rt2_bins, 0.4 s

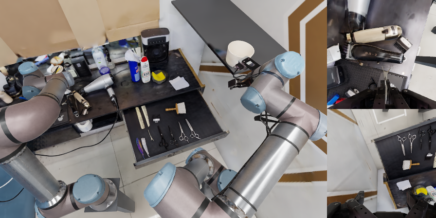R 379 -372 409, 47 1 -88, 0 100 2, 87. L 510 630 100, -3 -1 -100, -83 -56 3, 5. Camera -134 -2 1035, 54 -2 -84, -3 -100 1

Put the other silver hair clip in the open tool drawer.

0 128 128 128 128 128 128 0 88 41 131 127 127 42 255
